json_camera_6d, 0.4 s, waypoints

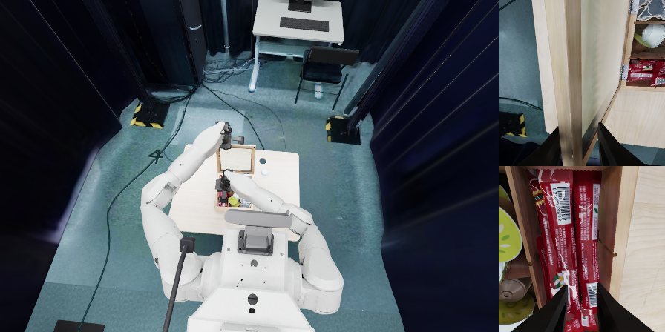R -161 147 1443, -22 44 87, -97 -15 -17, 26. L -133 -111 1359, -1 35 94, -4 94 -35, 32. Camera 1446, 2 -45 -89
{"right": {"position": [-0.161, 0.147, 1.443], "rotation": [-0.051, 0.888, -0.457, -0.974, -0.145, -0.173], "gripper": 0.026}, "left": {"position": [-0.133, -0.111, 1.359], "rotation": [0.999, 0.039, 0.001, -0.036, 0.937, -0.347], "gripper": 0.032}}

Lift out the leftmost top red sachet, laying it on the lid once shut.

{"right": {"position": [-0.163, 0.145, 1.444], "rotation": [-0.045, 0.890, -0.454, -0.974, -0.141, -0.180], "gripper": 0.026}, "left": {"position": [-0.133, -0.112, 1.359], "rotation": [0.999, 0.039, 0.001, -0.036, 0.936, -0.349], "gripper": 0.031}}
